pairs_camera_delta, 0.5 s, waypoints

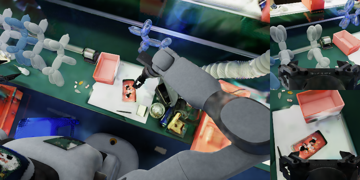R 13 -59 874, -33 14 93, 52 -80 31, 102. L -576 -109 771, 52 -38 77, 76 62 -20, 102. Camera 966, 0 -33 -94

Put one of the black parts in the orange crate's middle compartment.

R: position x=-32 y=+38 z=+41 rotation rx=-4.6 ry=+8.6 rz=-9.8
